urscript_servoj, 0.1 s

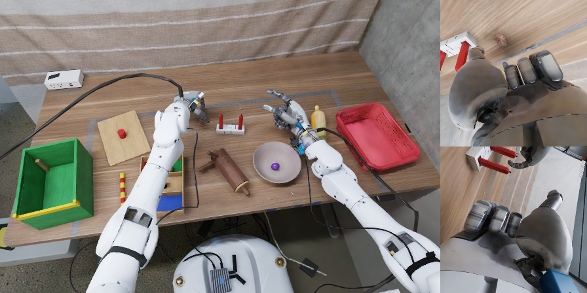R joints -49 -31 -21 -78 35 15 2, 651 -177 164, 42 91 6, -86 37 35, 95, tips -63 -111 233, -62 -224 231, -20 -142 134, 1 -143 131, 21 -149 124. L joints 19 10 35 -64 55 13 -29, 719 30 64, 3 -17 -98, 99 15 0, 56, tips -71 134 220, -72 202 221, -32 149 122, -11 150 120, 9 156 113. Camera 68 86 850, 53 -10 -84, -18 -98 0
servoj([-0.8550, -0.5368, -0.3611, -1.3573, 0.6193, 0.2608, 0.0279]) # right
rq_move(0) # right
set_thumb([-0.063, -0.111, 0.233]) # right
set_index([-0.062, -0.224, 0.231]) # right
set_middle([-0.020, -0.142, 0.134]) # right
set_ring([0.001, -0.143, 0.131]) # right
set_little([0.021, -0.149, 0.124]) # right
servoj([0.3289, 0.1789, 0.6088, -1.1197, 0.9519, 0.2223, -0.4976]) # left
rq_move(105) # left
set_thumb([-0.071, 0.134, 0.220]) # left
set_index([-0.072, 0.202, 0.221]) # left
set_middle([-0.032, 0.149, 0.122]) # left
set_ring([-0.011, 0.150, 0.120]) # left
set_little([0.009, 0.156, 0.113]) # left

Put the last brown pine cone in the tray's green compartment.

servoj([0.3063, 0.1975, 0.6095, -1.0313, 0.9219, 0.1173, -0.4485]) # left
set_little([0.009, 0.157, 0.113]) # left
